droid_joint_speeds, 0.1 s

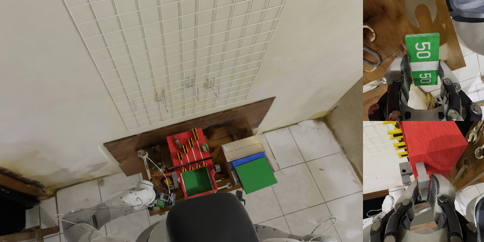R joints -86 -37 6 -92 30 -38 -25, 255 -89 127, 74 63 -22, -23 -7 -97, 16. L joints 67 -53 -12 -83 83 -37 -35, 246 189 12, -3 -14 -99, -98 18 0, 44. Camera 54 43 1481, 41 1 -91, 0 -100 -1

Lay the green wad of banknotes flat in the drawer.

[-0.18, 0.08, -0.05, -0.05, -0.23, -0.12, -0.19, 1.00, -0.14, 0.02, 0.21, 0.00, -0.15, 0.13, 0.00, 1.00]
